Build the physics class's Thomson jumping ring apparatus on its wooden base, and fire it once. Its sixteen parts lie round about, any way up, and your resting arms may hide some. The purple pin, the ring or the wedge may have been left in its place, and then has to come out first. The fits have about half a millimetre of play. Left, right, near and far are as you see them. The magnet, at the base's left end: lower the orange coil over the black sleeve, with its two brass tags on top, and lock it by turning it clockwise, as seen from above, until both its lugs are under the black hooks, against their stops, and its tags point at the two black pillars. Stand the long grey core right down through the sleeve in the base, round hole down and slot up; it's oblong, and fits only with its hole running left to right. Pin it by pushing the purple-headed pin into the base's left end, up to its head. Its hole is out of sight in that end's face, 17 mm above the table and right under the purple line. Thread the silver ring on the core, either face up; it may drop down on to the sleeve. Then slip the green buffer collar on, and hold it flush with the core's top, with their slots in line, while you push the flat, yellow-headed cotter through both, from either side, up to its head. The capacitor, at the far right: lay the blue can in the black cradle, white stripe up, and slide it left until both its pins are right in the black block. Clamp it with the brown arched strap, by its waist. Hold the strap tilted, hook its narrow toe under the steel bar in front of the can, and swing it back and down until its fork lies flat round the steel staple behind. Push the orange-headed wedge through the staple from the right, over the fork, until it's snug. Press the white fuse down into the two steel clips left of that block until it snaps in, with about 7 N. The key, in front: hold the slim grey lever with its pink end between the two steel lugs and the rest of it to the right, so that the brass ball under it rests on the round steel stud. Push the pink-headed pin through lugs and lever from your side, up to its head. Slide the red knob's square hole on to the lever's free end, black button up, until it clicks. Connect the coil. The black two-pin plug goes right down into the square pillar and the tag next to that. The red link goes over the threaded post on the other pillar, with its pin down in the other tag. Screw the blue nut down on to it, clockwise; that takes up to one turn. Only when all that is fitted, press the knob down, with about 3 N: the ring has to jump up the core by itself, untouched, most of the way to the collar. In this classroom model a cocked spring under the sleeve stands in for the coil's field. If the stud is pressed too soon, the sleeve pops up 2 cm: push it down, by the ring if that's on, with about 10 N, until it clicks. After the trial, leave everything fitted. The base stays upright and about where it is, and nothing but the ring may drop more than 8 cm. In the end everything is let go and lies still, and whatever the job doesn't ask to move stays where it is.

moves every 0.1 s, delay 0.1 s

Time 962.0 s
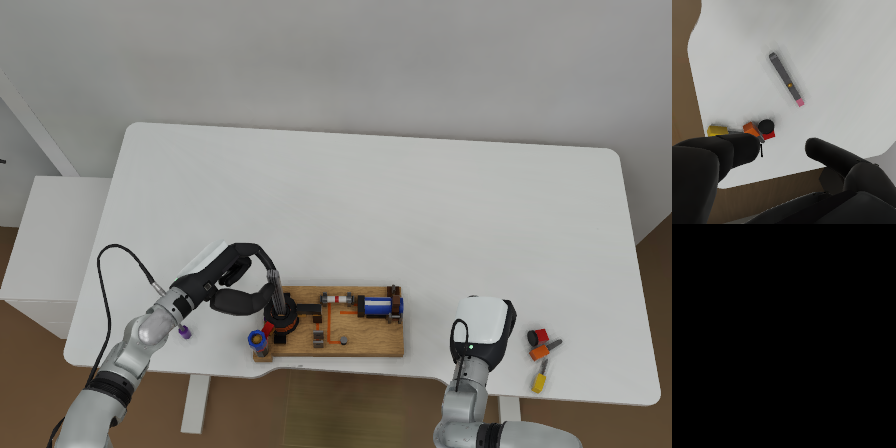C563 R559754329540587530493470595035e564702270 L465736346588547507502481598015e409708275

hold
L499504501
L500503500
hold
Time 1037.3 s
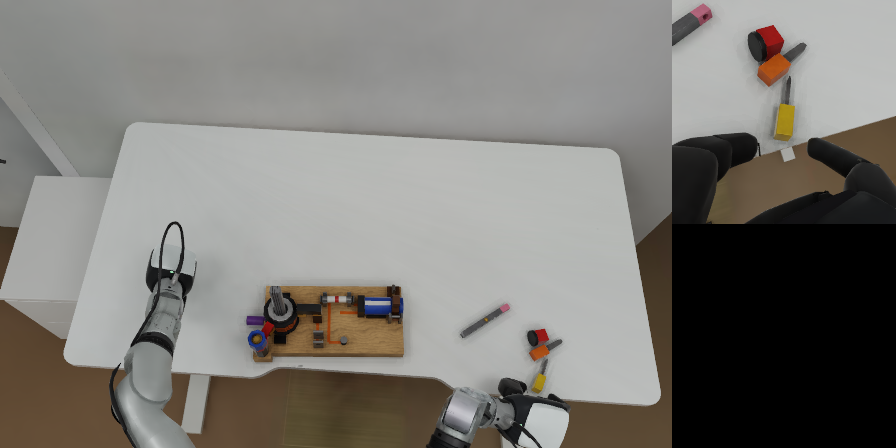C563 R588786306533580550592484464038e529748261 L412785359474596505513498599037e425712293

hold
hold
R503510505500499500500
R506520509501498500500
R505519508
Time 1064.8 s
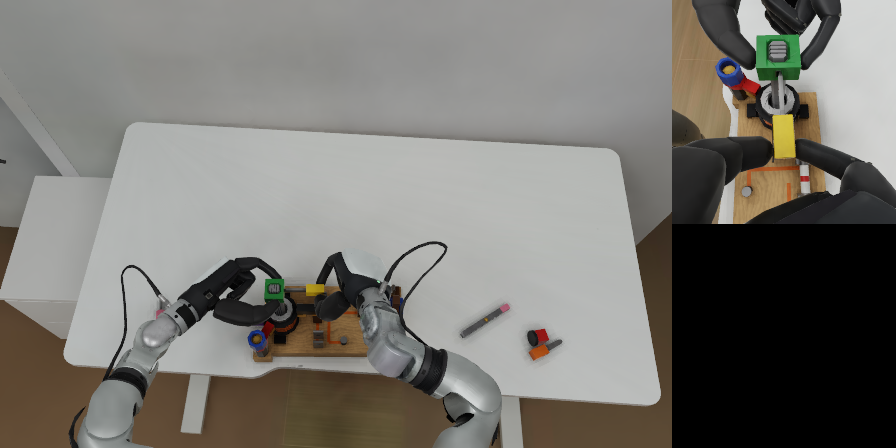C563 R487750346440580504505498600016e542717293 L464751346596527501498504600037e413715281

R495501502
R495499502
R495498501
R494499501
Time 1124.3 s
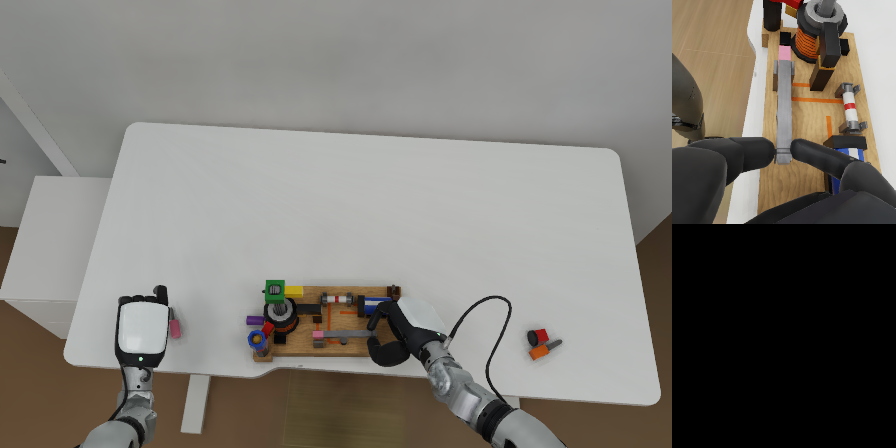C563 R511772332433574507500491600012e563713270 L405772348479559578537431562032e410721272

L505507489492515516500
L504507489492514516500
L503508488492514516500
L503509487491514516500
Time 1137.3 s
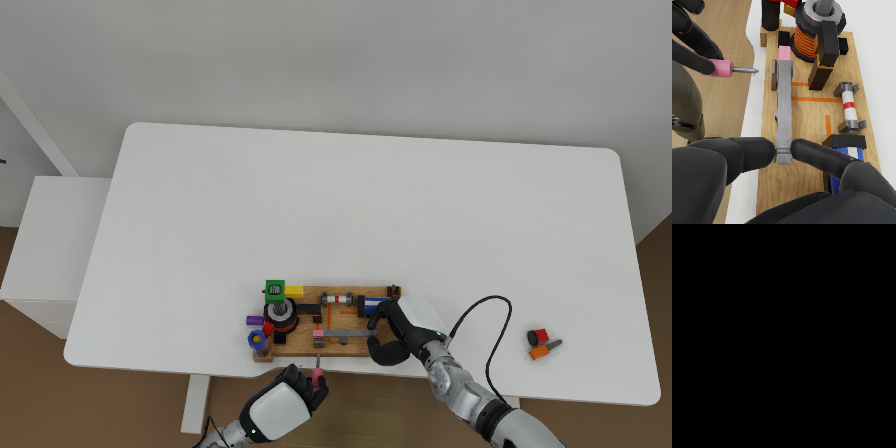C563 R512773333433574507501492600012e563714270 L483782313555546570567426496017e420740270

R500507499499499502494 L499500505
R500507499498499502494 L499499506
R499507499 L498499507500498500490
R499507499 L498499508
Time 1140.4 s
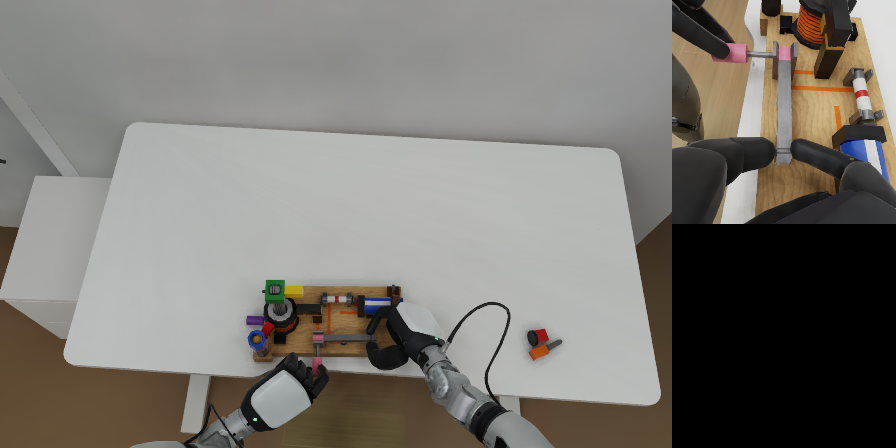C563 R511780333432573506501493600012e561719271 L483782318553547570567426498017e421740272

L500500506
L500500506
L500500505
L500500506
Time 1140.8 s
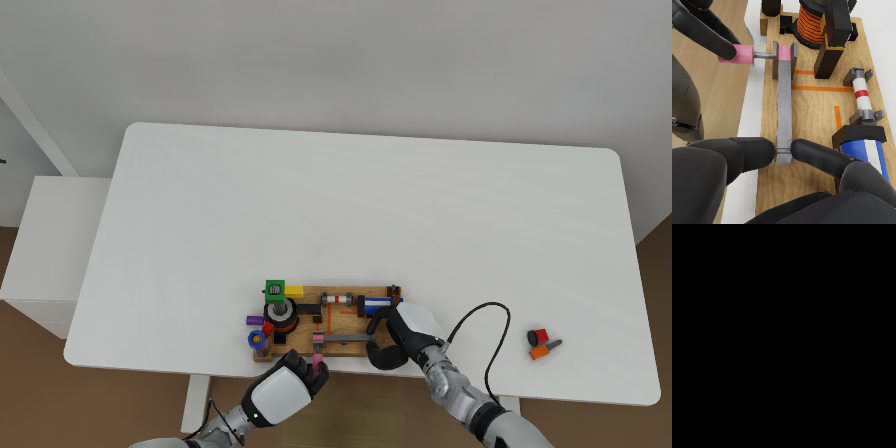C563 R511780333432573506501493600012e561719271 L483782320553547570567426498017e422740273

L500500506
L500500504
L500500502e500502496
hold
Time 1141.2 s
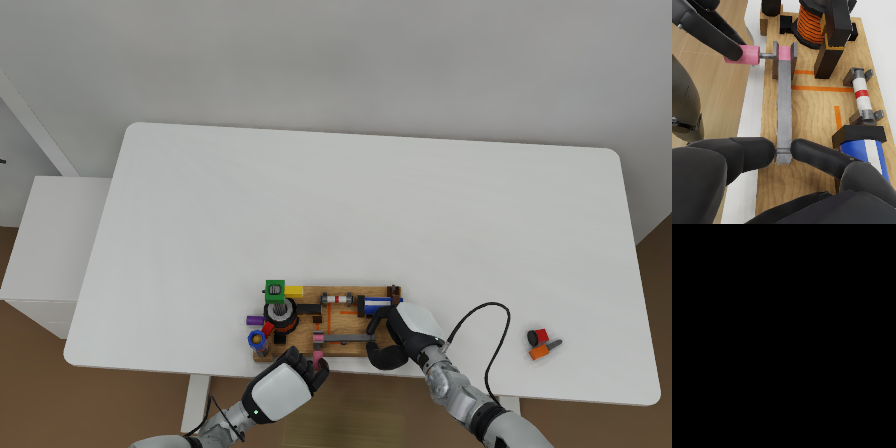C563 R511780333432573506501493600012e561719271 L483782322553547570566425499017e422740273

hold
hold
hold
hold
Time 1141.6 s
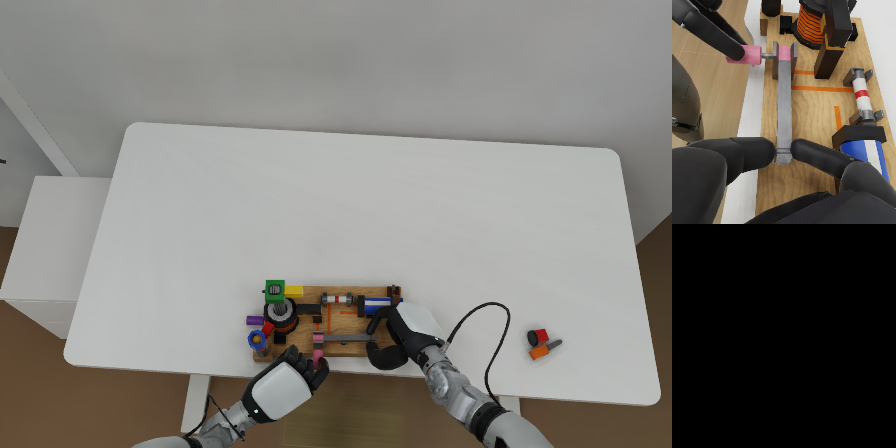C563 R511780333431573506501493600012e561719271 L483782322553547571567426499017e422740272

R500500500500500500521
R500500500500500500521
R500500500500500500509
hold
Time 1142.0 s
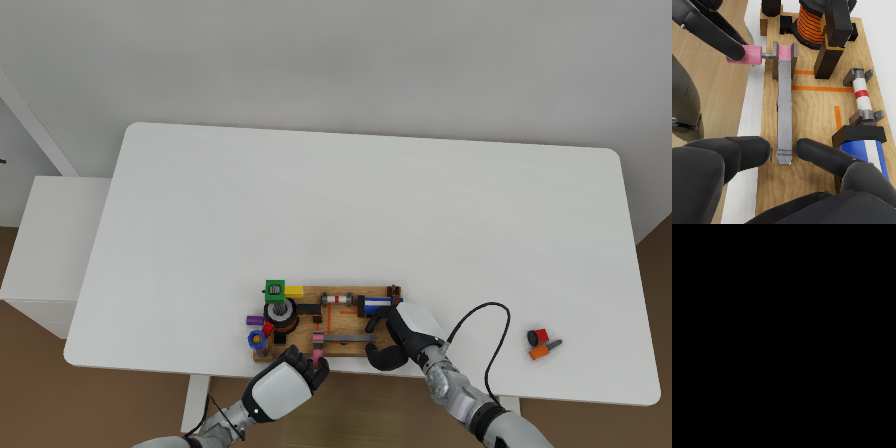C563 R511780333432573506501493600021e561719271 L483782322553547571567426499017e422740272

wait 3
L500500502500499500490
L500500505
L500501507
L500501509
L500500509
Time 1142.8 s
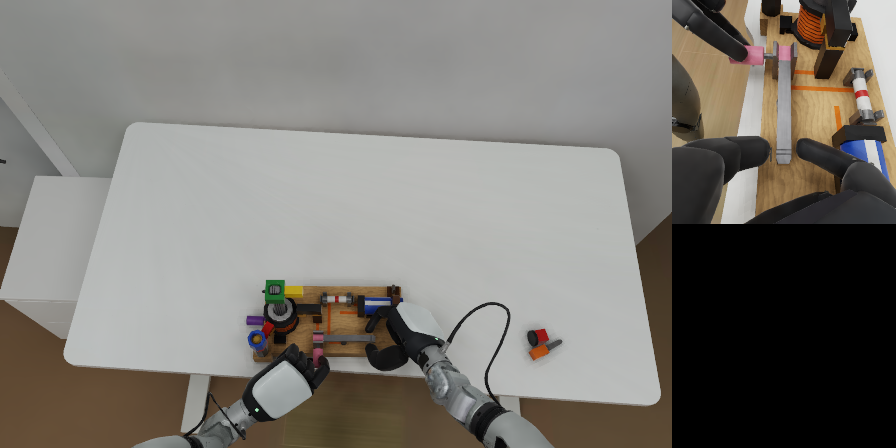C563 R511780333432573506501493600021e561719271 L483782323553546571567426498017e422740273

L500500507
L499500506500498499490
L499499506
L498498507
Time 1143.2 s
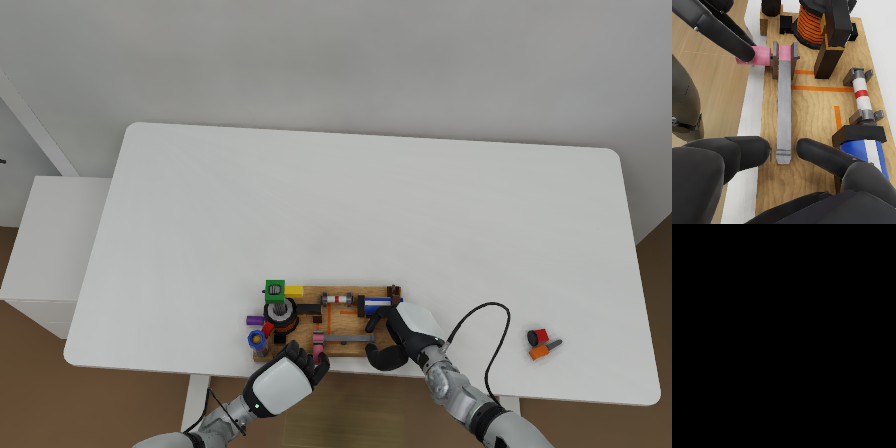C563 R511780333432573506501493600021e561719271 L483782325553546571567426498017e423741273

L497498507500498500490
L497498508
L496497508501497500490
L497498506501498500490
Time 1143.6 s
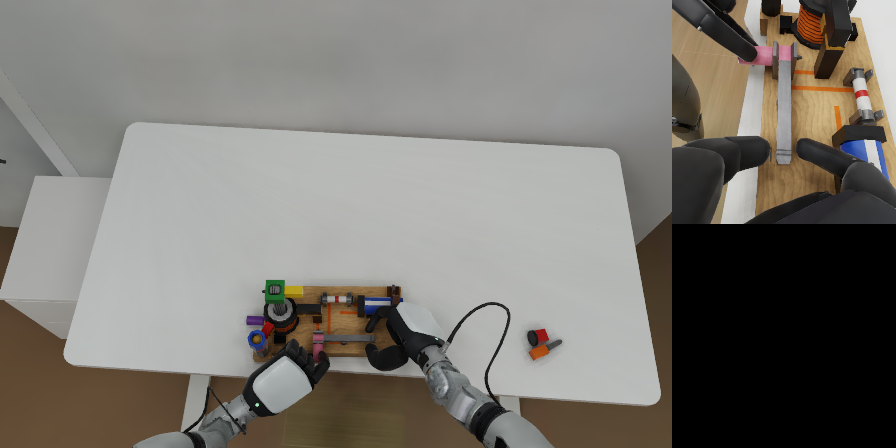C563 R511780333432573506501493600021e561719271 L483782325553546571567426498017e423741273

L499499503500499500490
L500500501
L501500500
hold
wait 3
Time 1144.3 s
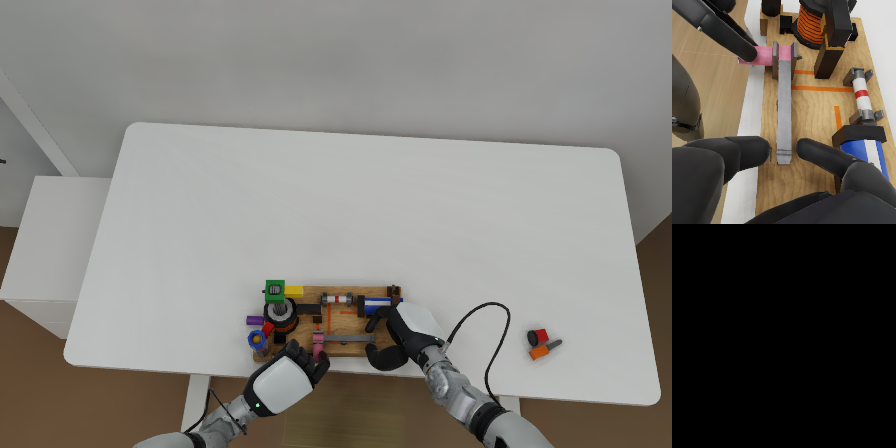C563 R511780333432573506501493600021e561719271 L483782325552546572567426499017e423741273

L499500501500500500527
L499500500500500500527
L500500500500500500514
L500500500500500500505
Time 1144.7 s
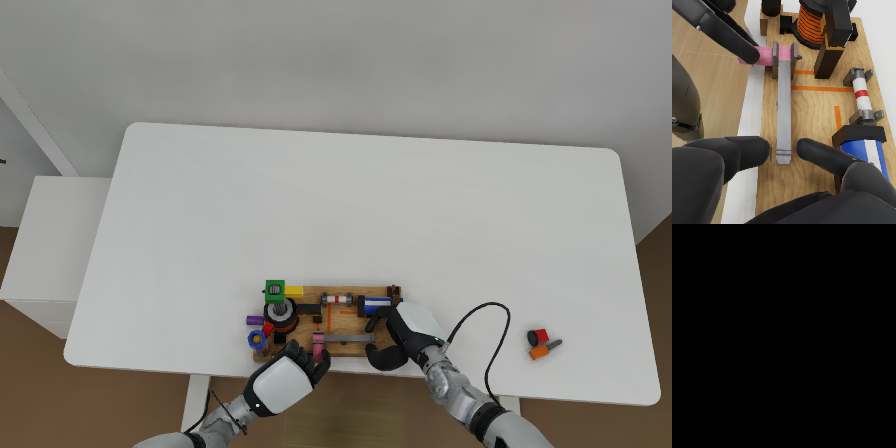C563 R511780333432573506501493600021e561719271 L483782325552546572567426499031e423741273

hold
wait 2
R505495499 L497496494
R510490499 L494493489
R517479498500502500500 L489489481499498500500
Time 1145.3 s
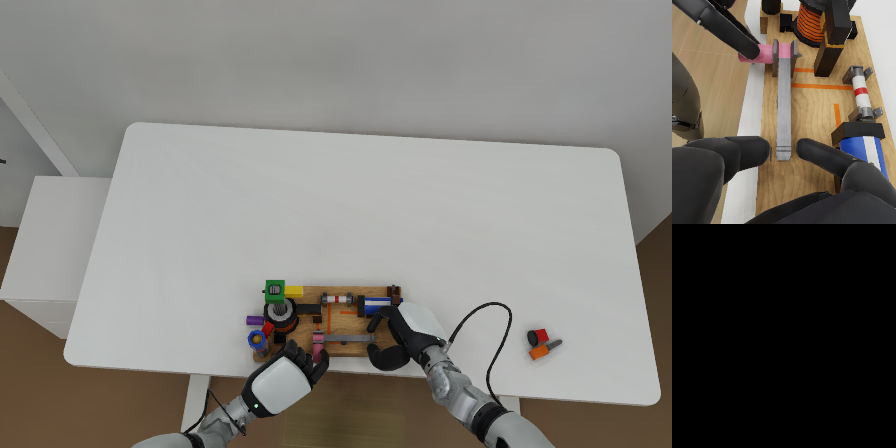C563 R515779332433574506501493600021e562716269 L480781323550547573568426501031e420739271

R520470499499505502500 L488488473498497500500
R515473500499505502500 L492489476498497499500
R517477500498509502526 L492489481497494499500
R525479501497513502526 L489489484495491500500
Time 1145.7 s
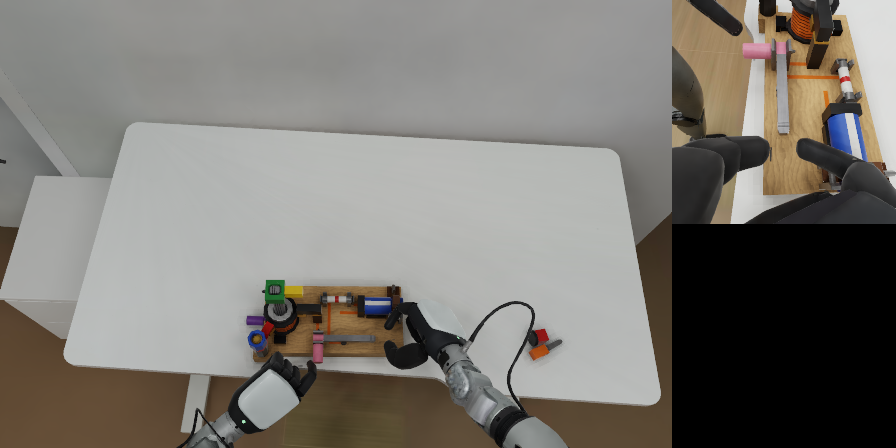C563 R521771331433574509507494600033e565709266 L475779317546550574568427507031e415735267

R529480501496514501514 L486489484494490500500
R531482503496515501505 L487488487494489499500
R534485503496516501500 L484488488493488500500
R531489502497515501500 L486488491494490500500
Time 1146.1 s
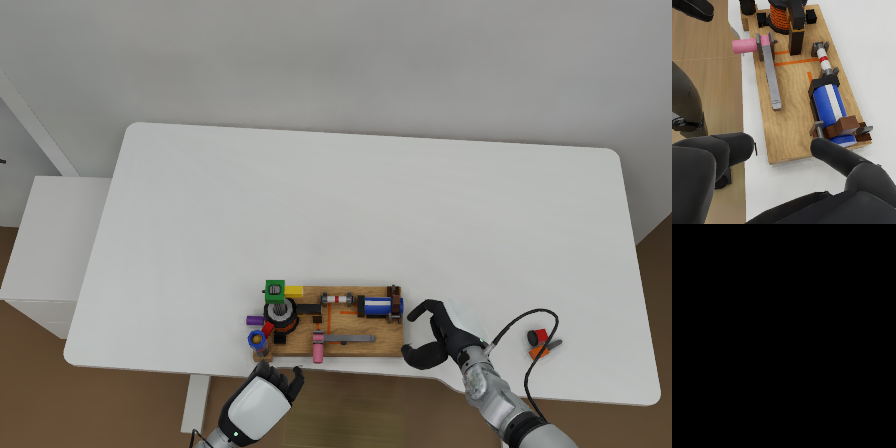C563 R534765331437575518527499596044e566700262 L467776313531558575566430526031e411730262

R532491503497516501500 L486487493493490500500
R536492503497517500500 L484487494492488500500
R534493503497515500500 L486489494493490500500
R536495503497515500500 L485487496494490500500
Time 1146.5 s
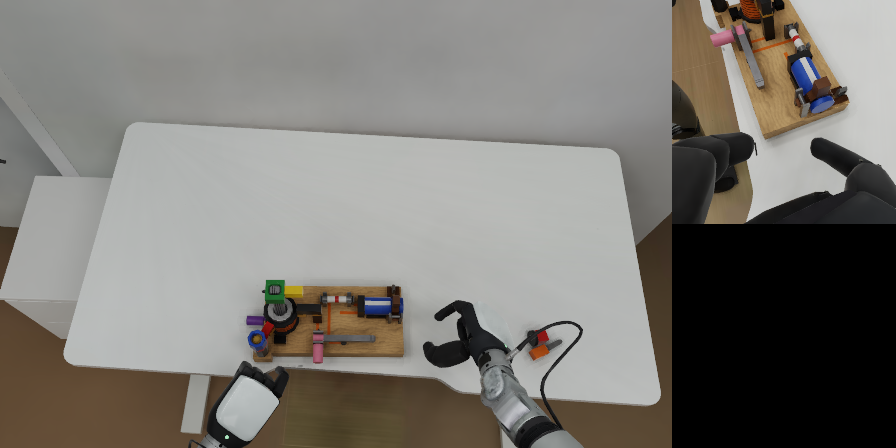C563 R544762330440576525542503591044e566696260 L460772312519566573563434542031e408725259

R540496503496517500500 L481487498493489500500
R538498502497516499500 L484488498494490500500
R538499501496517499500 L484487500493490500500
R542500502496518499500 L480487502492488501500
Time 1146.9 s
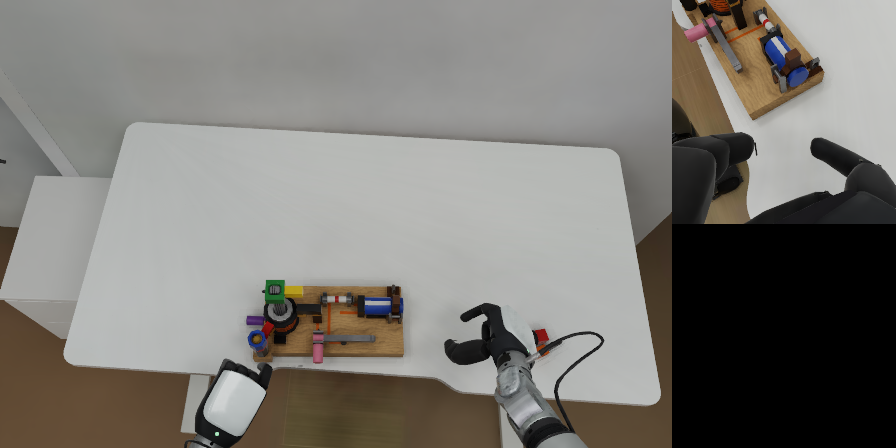C563 R553762330444577531555507583044e566694259 L453770312509572569558440555032e406720258

R540499502497516499500 L483486503494490501500
R541500503497516499500 L484486506494490501500
R542502502497517499500 L480485509493489502500
R540502502497516498500 L482485508494490501500
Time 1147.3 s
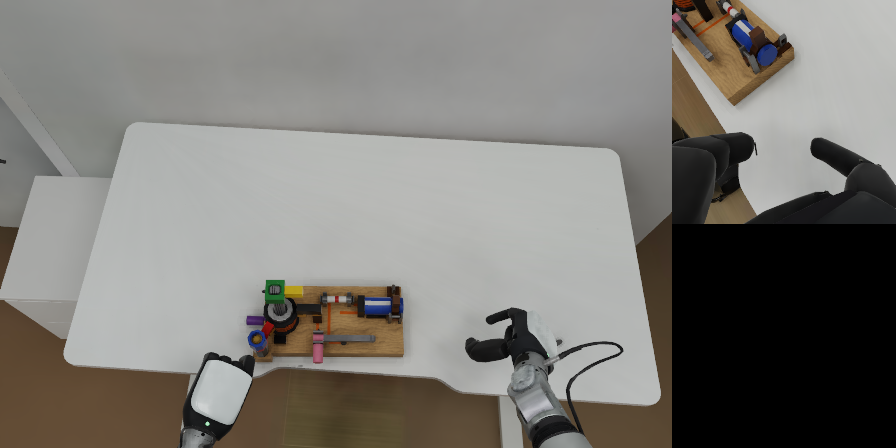C563 R565763330451579537570511571044e566694259 L445766315496578562551448569032e405714256

R541504501497517498500 L482486510494489501500
R543505502497518499500 L481489513495489503500
R533503501498513499500 L489484513498493501500
R529501500498511498500 L495475517502496501500e500500479
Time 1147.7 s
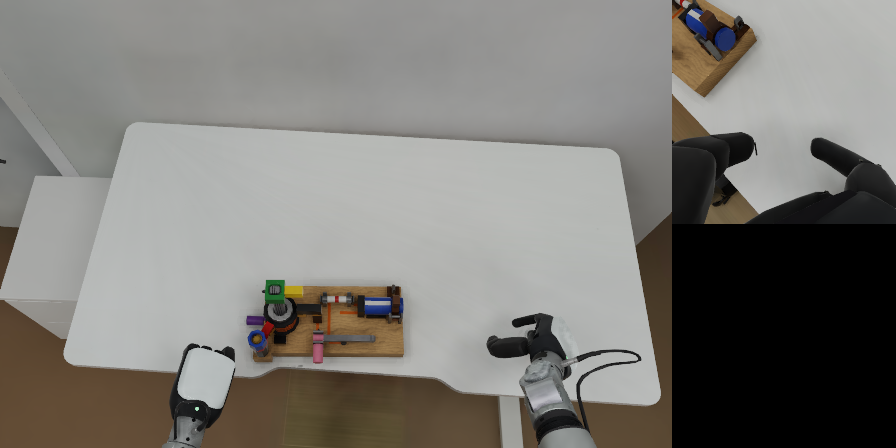C563 R576766330458581541581513557044e566697261 L436768315484585549541460582032e405711254

R532505500498512499500 L493468525503495502500e500502485
R541510501497516499500 L486458539506492504500
R542511499497516498500 L486461536506492505500
R543515497496516497500 L483477526499490504500
